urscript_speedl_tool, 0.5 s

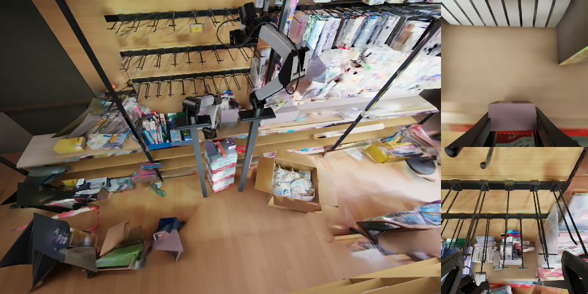R 112 428 1052, -14 55 82, 98 -2 18, 98. L -91 1185 1019, -13 81 57, 97 -1 22, 36. Camera 1234, 0 80 60, 100 0 0

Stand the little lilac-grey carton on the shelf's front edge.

speedl(in_tool([0.000, 0.000, 0.000, 0.00, 0.00, 0.00]), a=5) # right
rq_move(0) # right
speedl(in_tool([-0.001, 0.001, 0.000, 0.00, 0.00, 0.00]), a=5) # left
rq_move(171) # left
